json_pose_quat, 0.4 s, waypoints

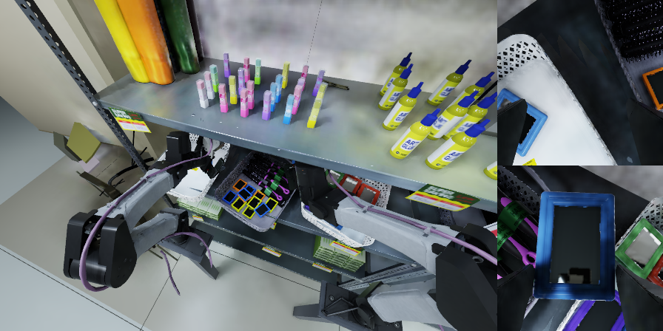R 329 -50 138, 89 20 -41, 34 -88 31, 73. L 289 290 130, 82 -38 -42, -51 -82 -26, 87. Camera -120 1 700, 58 22 -79, 35 -94 0
{"right": {"position": [0.329, -0.050, 0.138], "rotation": [0.036, 0.807, 0.238, 0.540], "gripper": 0.073}, "left": {"position": [0.289, 0.290, 0.130], "rotation": [0.037, 0.789, -0.298, 0.536], "gripper": 0.087}}

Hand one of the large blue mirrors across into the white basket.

{"right": {"position": [0.332, -0.127, 0.110], "rotation": [0.048, 0.848, 0.012, 0.528], "gripper": 0.032}, "left": {"position": [0.311, 0.360, 0.114], "rotation": [-0.046, 0.857, -0.034, 0.512]}}
